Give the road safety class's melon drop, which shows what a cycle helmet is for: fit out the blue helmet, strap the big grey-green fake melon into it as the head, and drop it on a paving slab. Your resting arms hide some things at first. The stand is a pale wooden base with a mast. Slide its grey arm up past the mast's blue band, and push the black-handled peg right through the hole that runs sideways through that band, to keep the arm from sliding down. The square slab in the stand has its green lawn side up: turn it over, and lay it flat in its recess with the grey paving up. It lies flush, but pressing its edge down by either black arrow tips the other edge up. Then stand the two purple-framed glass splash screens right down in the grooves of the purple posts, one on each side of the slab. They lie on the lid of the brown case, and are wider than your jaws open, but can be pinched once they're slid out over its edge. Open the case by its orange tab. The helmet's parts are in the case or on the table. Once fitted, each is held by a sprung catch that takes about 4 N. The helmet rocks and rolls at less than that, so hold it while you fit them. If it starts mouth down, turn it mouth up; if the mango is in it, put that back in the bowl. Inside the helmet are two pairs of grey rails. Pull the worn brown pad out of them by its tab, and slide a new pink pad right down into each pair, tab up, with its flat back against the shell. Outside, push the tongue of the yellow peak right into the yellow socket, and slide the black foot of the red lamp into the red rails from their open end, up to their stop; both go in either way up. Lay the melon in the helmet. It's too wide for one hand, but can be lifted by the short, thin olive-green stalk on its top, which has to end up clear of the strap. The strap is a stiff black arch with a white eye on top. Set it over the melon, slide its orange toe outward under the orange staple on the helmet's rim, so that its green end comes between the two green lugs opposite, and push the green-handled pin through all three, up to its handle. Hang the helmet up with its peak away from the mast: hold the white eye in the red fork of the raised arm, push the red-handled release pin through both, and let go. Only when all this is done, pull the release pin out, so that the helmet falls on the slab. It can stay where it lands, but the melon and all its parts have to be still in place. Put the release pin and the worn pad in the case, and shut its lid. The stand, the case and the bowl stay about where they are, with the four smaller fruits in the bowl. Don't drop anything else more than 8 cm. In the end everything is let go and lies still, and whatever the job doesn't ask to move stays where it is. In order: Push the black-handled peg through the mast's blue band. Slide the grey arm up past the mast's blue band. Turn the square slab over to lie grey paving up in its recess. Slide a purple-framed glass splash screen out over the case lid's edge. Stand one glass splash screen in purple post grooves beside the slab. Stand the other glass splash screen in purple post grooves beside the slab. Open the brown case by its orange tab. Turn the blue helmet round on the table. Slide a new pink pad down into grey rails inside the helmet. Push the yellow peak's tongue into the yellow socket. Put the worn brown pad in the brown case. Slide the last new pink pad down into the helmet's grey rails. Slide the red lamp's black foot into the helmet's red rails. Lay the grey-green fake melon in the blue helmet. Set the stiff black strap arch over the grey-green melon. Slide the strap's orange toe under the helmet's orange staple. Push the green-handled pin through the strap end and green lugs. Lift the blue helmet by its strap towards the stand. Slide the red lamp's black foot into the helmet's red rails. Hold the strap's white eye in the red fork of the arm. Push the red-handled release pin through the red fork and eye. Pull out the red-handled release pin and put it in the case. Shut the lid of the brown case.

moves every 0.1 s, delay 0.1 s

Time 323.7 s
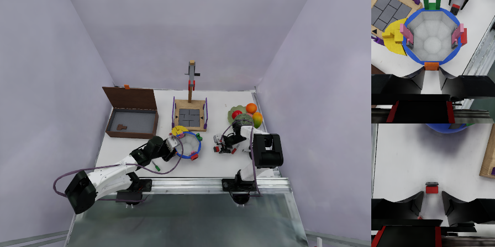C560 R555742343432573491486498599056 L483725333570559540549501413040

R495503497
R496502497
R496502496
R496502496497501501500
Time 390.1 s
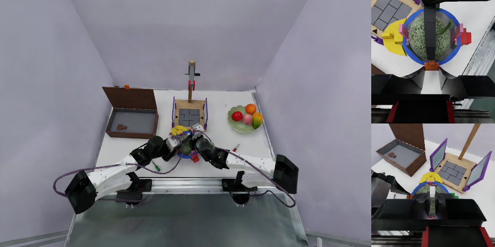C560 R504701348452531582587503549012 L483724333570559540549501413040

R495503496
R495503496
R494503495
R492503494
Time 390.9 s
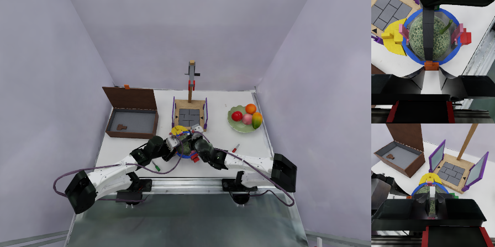C560 R503701348455530584588502547012 L483724333570559540550500413040

R492503493498497499490
R492503493498497499490
R492503493498497499490
R493503494498497499490
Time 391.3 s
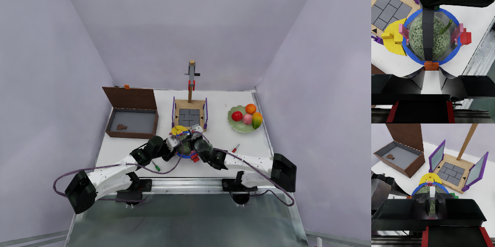C560 R503701348455529584589502546012 L483724333570559540550500413040

R495503495498497499490
R495503495498497499490
R495503495498497499490
R496503495498497499490
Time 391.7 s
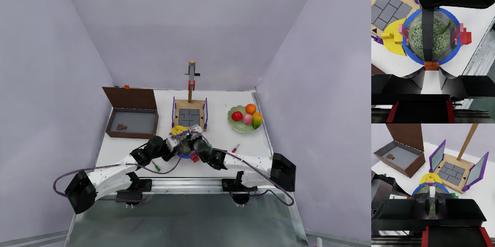C560 R502701348455530584589502546012 L483724333570559540550500413040

R496503495498497500490
R497503495498498500490
R497502495
R498503496498496499490
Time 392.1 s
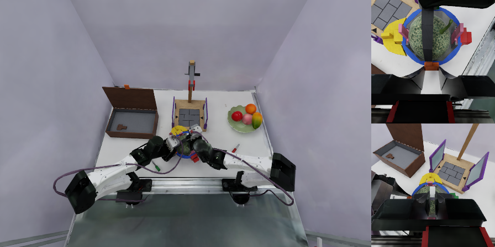C560 R502701348455530584589501546012 L483725333570559540549501413040

R500504496497494499490
R503502498498494499490
R505502500498495500490
R504502500498496500490
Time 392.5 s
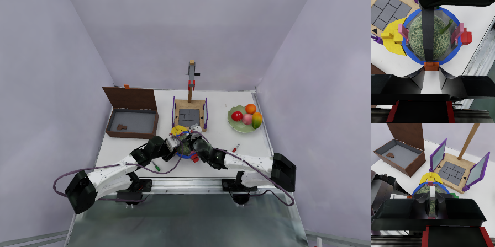C560 R502701347454531583588501548012 L483725333570559540549501413040

R502502500
R502502501
R501502500
R499502499
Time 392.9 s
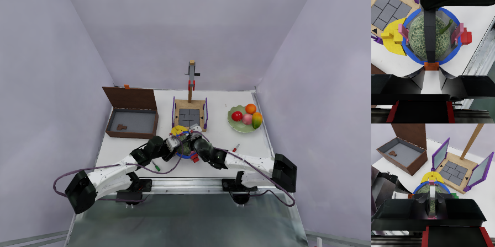C560 R502701347452532581586502551012 L483725333570559540549501413040

R498502499
R496503498
R496503497
R497503498
R500503500
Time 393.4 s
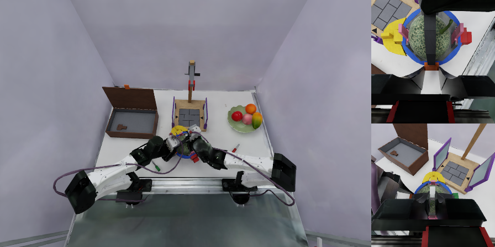C560 R500701346451532581586502551012 L483725333570559540549501413040

R501503501
R502503501
R502503501
R502503501
R502503501
R502503501
R502503501500500500518
R502503501500500500518
R502503501500500500517
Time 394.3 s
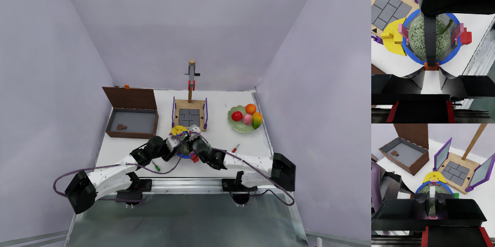C560 R499701345449533580585503553020 L483725333570559540549501413040

R506500504502503498500
R508500506502503498500
R507500505502503498500
R507501505502503498500
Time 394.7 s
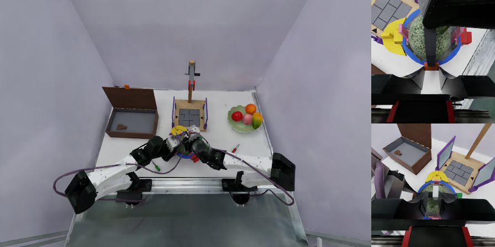C560 R498701344448533579584505554029 L483725333570559540549501413040

R506500504502502498500
R506501504501502498500
R506490503501502497500
R505481503501502497500
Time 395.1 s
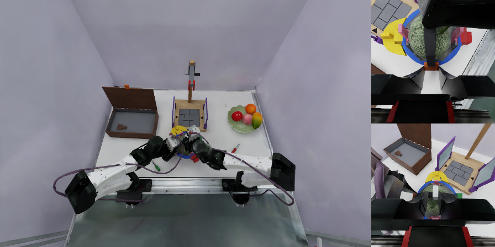C560 R498701344448532579584505554029 L483725333570559540549501413040

R505471503501502497500
R502461504
R500442504502500501512
R499425505503498503512
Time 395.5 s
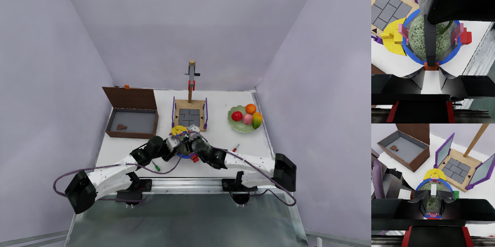C560 R500700344451538578585500553031 L483725333570559540549501413040

R500427505503492502509
R502438505502487499500
R504458503501480495500
R502469501500476492500
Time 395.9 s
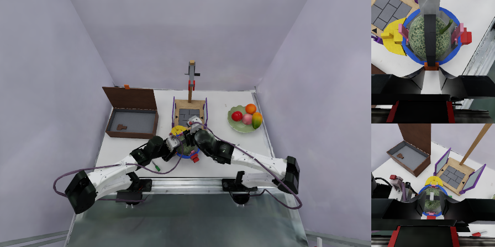C560 R501684346447538576582499557041 L483725333570559540549501413040

R500472499500472492500
R498470497500470493500
R496470496501469494500
R495473495501468494500
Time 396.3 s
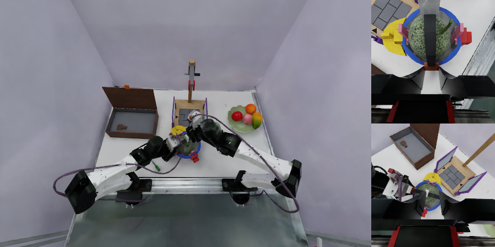C560 R505681348439548563569494572041 L483725333570559540549501413040

R494478496501468493500
R495481496501468493500
R496481496501468493500
R497481495501467494500
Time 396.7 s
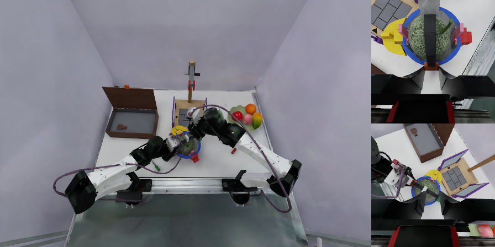C560 R507680348431558544548491587041 L483725333570559540549501413040

R498481495501467494500
R498483495501467494500
R499488494501468494500
R501492494500468494500
